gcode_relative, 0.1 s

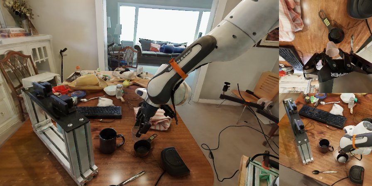R 552 70 110, 20 27 -94, -76 65 2, 54. Camera 240 495 572, 54 -72 -44, -77 -63 8

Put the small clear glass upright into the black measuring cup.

G91 G1 X-2.9 Y-0.1 Z-0.2 A0.0 B0.0 C0.0 S30.1
